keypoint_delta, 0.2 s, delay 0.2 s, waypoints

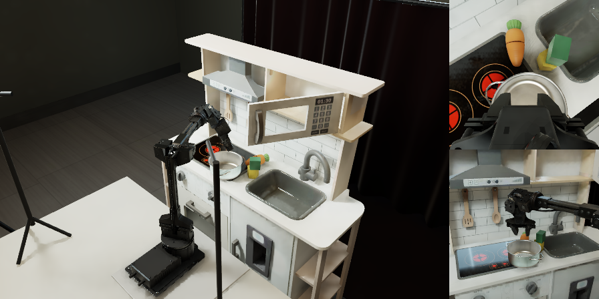R 6 699 1150, 46 88 5, 19 -4 -98, 30. Camera 870, -1 53 85, 100 1 0

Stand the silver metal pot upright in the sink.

R480515512484506502496503515
